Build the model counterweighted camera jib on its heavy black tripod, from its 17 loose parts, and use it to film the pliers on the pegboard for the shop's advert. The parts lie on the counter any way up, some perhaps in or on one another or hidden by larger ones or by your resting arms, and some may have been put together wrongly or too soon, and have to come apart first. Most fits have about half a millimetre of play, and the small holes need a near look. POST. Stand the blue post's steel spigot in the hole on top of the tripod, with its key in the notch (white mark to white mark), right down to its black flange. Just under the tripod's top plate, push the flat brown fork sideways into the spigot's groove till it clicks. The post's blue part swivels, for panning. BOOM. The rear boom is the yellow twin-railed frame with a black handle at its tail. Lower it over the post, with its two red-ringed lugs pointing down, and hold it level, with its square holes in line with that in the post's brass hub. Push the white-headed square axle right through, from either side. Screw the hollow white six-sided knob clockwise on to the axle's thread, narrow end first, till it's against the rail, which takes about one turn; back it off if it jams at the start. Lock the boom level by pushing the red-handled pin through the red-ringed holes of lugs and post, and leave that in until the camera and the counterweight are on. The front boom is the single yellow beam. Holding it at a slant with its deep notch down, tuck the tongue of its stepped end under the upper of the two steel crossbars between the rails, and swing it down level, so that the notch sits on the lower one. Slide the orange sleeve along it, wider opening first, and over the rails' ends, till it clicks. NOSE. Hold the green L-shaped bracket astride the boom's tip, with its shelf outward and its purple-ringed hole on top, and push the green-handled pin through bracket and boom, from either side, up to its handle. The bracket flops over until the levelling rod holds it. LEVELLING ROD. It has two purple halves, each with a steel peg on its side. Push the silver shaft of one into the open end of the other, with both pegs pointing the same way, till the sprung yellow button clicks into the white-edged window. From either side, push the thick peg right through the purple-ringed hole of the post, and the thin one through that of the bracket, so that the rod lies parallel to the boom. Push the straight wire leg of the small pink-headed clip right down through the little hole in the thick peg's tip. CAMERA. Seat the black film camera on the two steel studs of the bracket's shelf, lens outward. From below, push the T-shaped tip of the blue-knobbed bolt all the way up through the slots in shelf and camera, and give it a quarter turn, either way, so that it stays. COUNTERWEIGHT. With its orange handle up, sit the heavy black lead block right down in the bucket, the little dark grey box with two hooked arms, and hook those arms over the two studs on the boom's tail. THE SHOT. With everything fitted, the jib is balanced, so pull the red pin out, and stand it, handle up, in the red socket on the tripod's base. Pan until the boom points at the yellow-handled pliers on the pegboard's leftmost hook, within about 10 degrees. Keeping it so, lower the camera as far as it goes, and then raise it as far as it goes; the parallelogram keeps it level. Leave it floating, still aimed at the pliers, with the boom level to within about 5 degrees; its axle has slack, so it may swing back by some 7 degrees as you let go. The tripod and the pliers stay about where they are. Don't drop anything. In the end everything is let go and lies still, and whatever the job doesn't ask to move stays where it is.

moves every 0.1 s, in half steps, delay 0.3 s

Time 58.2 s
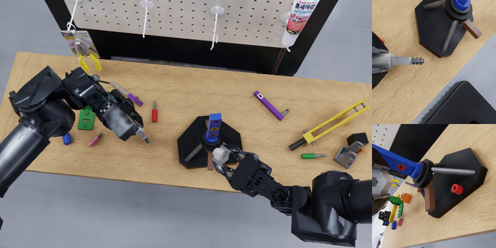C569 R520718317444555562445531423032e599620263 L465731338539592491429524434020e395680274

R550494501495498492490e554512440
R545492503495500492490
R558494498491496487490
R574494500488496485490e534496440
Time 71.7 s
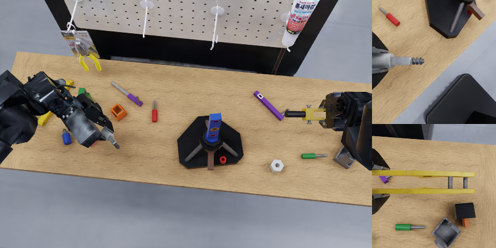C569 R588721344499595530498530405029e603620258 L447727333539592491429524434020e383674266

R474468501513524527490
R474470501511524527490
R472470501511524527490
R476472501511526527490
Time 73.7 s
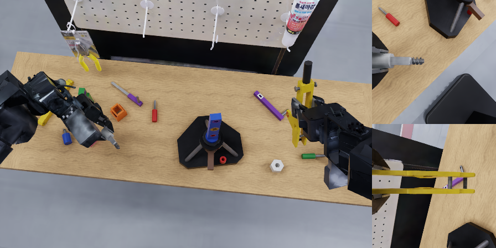C569 R565696342485565575402501479029e620633236 L447727333539592491429524434020e383674266

R472480497496530521490
R473480495494530519490
R474478497492530519490 Le496490502
R472480497490530521490 Le496490502
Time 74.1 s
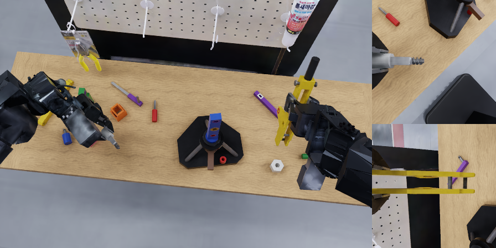C569 R562692342493564576401488501029e620635237 L447727333539592491429524434020e383674266

R474480497490530519490
R474480497490528519490
R472480497488528519490
R474480497486528520490
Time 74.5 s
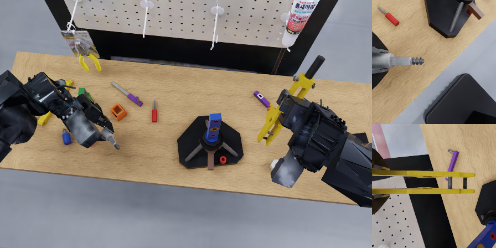C569 R557688341502570572408473529029e617633243 L447727333539592491428524434020e382673266

R472480497486528520490e480502534
R476480499484528520490e480504534
R474484499482526520490
R476482501482526520490
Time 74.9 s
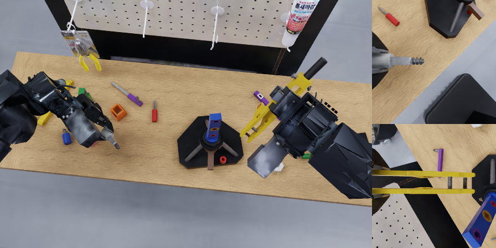C569 R552684339507577563422465552029e613632249 L447727333539592491428524434020e382673266

R476484499482526520490
R476484499480524520490
R474488499478522520490
R476490501478524520490
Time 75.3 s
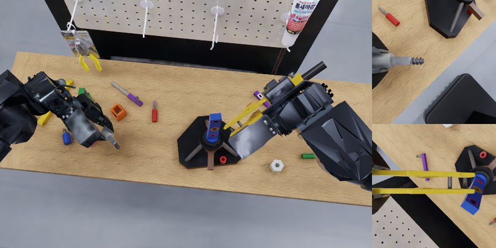C569 R547681338507586550440464571029e609631256 L447727333539592491429524434020e382673266

R478492498476522521490
R478492498476520521490
R478494500476520523490
R476498499474518523490
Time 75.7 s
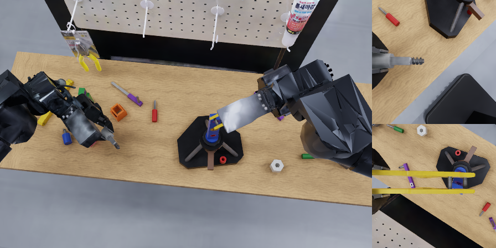C569 R543680337500594533459470586029e604631262 L447727333539592491429524434020e382673266

R476498499472518523490
R476498499472518523490
R478506500474518521490
R478514500474516521490
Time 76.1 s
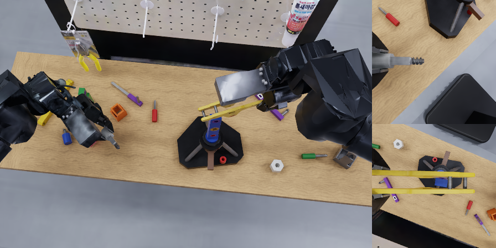C569 R538679336488598515475482595029e600632266 L447727333539592491429524434020e382673266

R486510499485510514490
R496512500496504504490
R496514498
R498518498
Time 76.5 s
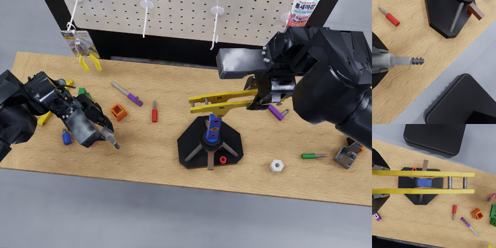C569 R534681335475597500488498599029e596635270 L447727333539592491429524434020e382673266

R498516498
R498516498498500500490
R498516498
R498516498
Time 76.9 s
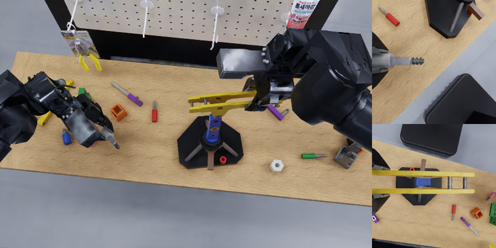C569 R533683336474597499489498599029e596636270 L447727333539592491429524434020e382673266

R498510498
R498504498
hold
hold
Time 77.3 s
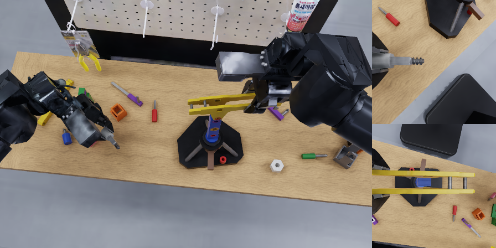C569 R533686336474597499490499599029e596637270 L447727333539592491429524434020e382673266

R498502500
R498502502500498498490
R500506502
R500508500
R500510500
R500512500
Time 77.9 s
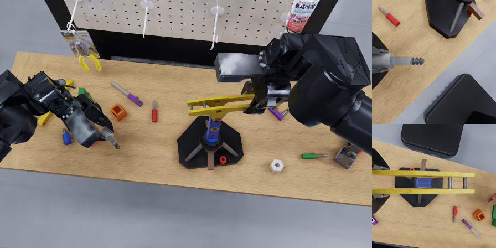C569 R533687336475597498489499599029e596638270 L447727333539592491429524434020e382673266

R502512500
R502512500
R502514500
R500516498
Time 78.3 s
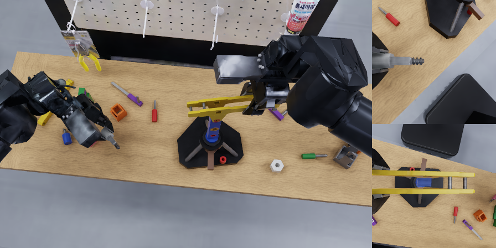C569 R533688336475597498489499599029e596638271 L447727333539592491429524434020e382673266

R502516498
R502512498
R502510496
R502510496
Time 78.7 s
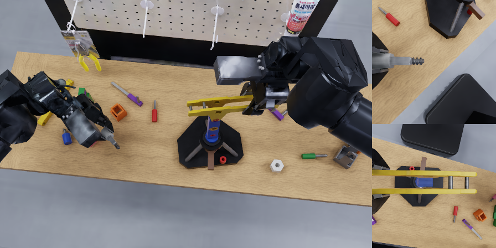C569 R533689336475597499489498599029e596639270 L447727333539592491429524434020e382673266

R502510498
R502510498
R502510498
R500510498
R500510498
R502510498
R502510498
R500510498
R500510498
R500504498497500494490
R498496498497502490490
R496492498497502488490
R496488500499502488490
R498490502499502494490
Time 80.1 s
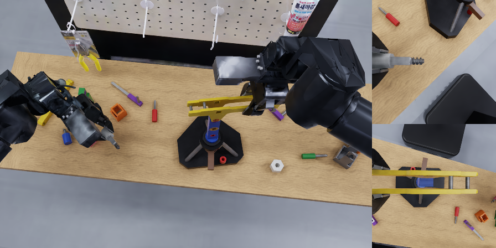C569 R533689336476597499489499599029e595639271 L447727333539592491429524434020e382673266

R500494502
hold
hold
hold
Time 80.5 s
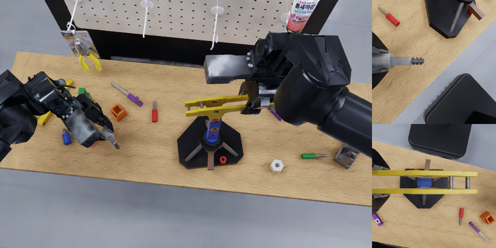C569 R532687336483598498490501599029e592636273 L447727333539592491429524434020e382673266

R504502498500502502490
R508504495502504502490
R506506497
R498508498
R498508500
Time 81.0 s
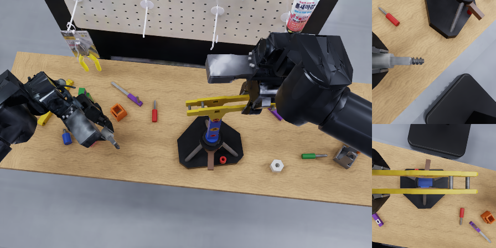C569 R533688336482598498491500600029e592636273 L447727333539592491429524434020e382673266

R498510498
R500514498
R500518498
R500516498
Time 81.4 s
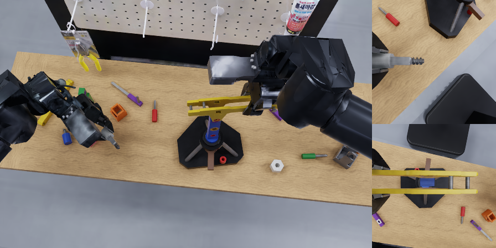C569 R533688336482598499492500600029e593636272 L447727333539592491429524434020e382673266

R500514496
R500512496
R500510496
R500510496
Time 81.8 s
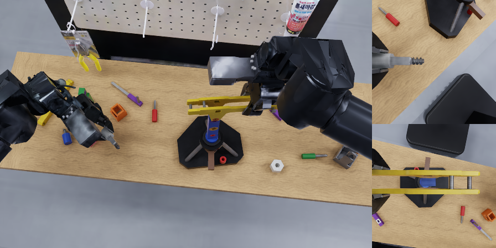C569 R533689336481598499492499600029e593637272 L447727333539592491429524434020e382673266

R500512496
R500512496
R500510498
R500510498
R500512496
R500510496
R500510496
R500510496
R498504498497498494490
R496498498497498490490
R494492501499496490490
R496488502501496490490
R498490504
R498496502
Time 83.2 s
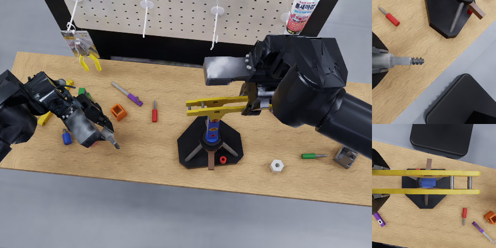C569 R532689335486599498491501600029e591635273 L447727333539592491429524434020e382673266

hold
hold
hold
R504502502500498502490
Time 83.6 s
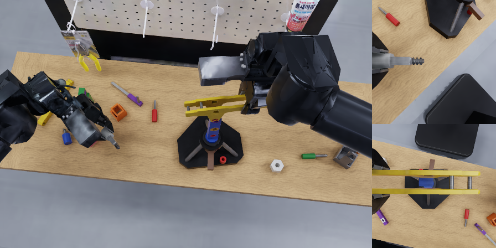C569 R532687336489599498489501599029e590634274 L447727333539592491429524434020e382673266

R508506501500494504490
R506506501
R500504502
R498502502
R500502500
R500504500
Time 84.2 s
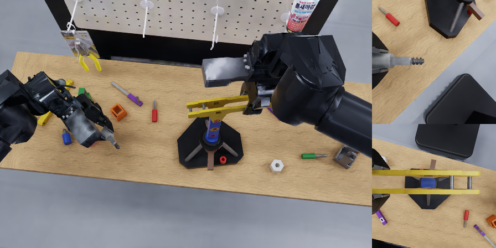C569 R533688336488599498487501599029e591634273 L447727333539592491429524434020e382673266

R502504498
R500504498e502490498
R498504498e500488498
R498502500
R496502500
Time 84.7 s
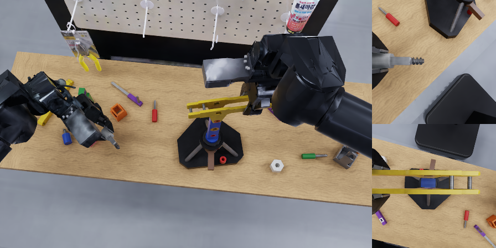C569 R533689336487599498487501599029e591635273 L447727333539592491429524434020e382673266

R498504500
R500504502
R502504502
R502506502
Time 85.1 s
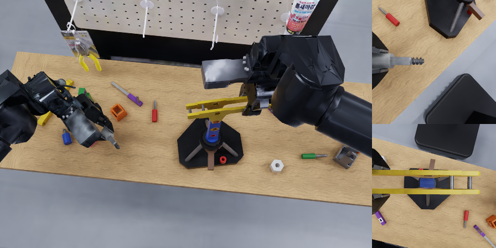C569 R533689336488599498487500599029e591633273 L447727333539592491429524434020e382673266

R500506500
R500506498
R500504498
hold
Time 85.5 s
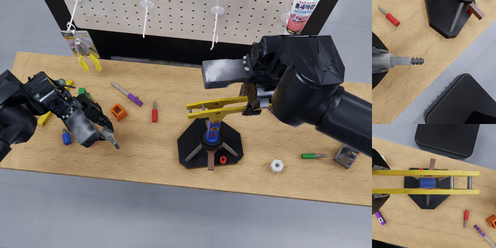C569 R533690336487599498487500599029e591634273 L447727333539592491429524434020e382673266

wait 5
R500520498502502500490
R502540498
R502556496
R502560498498502500490
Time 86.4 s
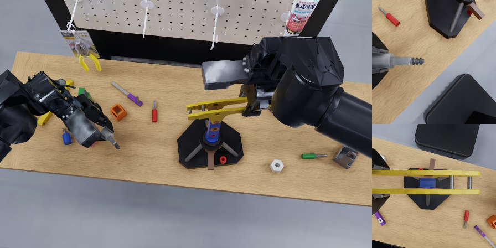C569 R533691336487599498487500599029e591634273 L447727333539592491429524434020e382673266

R500568498
R500572500
R500546498
R500542500500498498490
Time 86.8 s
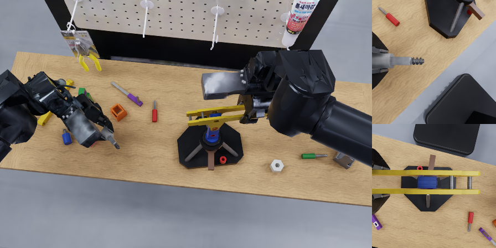C569 R533700336487599499488499599029e592639273 L447727333539592491429524434020e382673266

R498546504
R500546500
R500518504503492488490
R497498510506484479490
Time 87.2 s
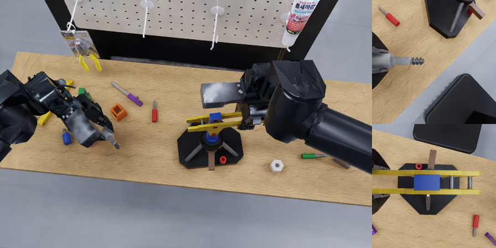C569 R533713336488599499488499599029e591644274 L447727333539592491429524434020e382673266

R493486511506480477490
R497486512503482476490
R497484512505482475490
R495484511508482477490e473482513
